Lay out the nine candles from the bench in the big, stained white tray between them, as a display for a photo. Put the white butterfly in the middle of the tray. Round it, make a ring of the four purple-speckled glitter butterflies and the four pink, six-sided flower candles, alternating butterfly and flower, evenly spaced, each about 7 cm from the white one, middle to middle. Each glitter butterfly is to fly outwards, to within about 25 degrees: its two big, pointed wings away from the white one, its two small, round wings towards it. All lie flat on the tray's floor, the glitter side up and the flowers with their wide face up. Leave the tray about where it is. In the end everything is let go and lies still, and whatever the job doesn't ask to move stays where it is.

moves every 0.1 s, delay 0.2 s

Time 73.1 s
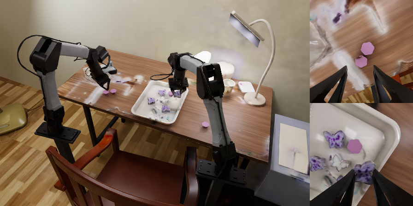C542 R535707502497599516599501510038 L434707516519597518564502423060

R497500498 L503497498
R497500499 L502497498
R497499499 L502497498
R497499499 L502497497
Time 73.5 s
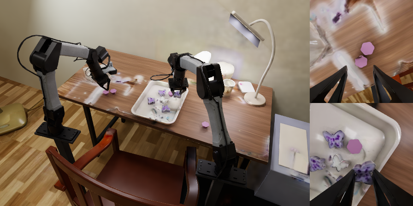C542 R535707502497599516599501510038 L434708516519597518564502423060

R497499499 L503497497
R497499499 L503496497
R496499499 L503496498
R497499499 L503496498
R498499499 L503496498
R498499499 L503496498
R498499499 L503496498
R498499499 L503496498
R498499499 L503496498
R498499499 L502495499
L501496499
L501497500
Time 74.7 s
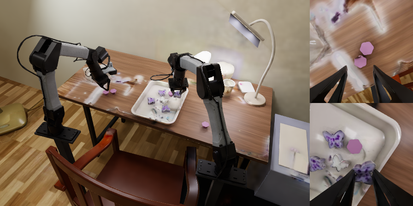C542 R535707502497599516599501510038 L435708515520596518564501423060

L501498499
L501498500
L501498500
L501498500
L501498500
L501498500
L501498500
L501498500
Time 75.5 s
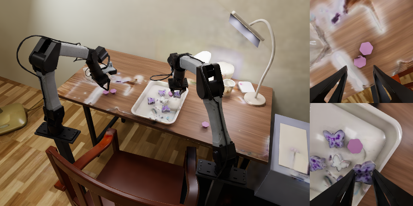C542 R535708501497599516599501511038 L435707515521596518564501423060

L501498500
R499506500 L501505500500502500500
R499512500 L501513499500503500500
R499516499 L500520498500504500500
R499516499 L499523496498504501500
R499511499 L499519496498503502500
R500511500 L500519497497503502500
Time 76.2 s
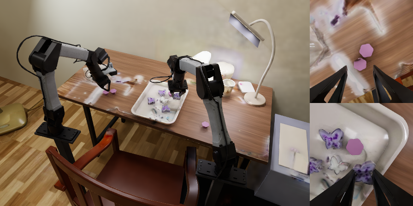C542 R534711502497599516599501511038 L436709516523595520563501422060

R500512500 L499521497497502502500
R500513500 L498523497496501502500
R500511499 L498520496496501503500
R500511499 L499519497496501503500
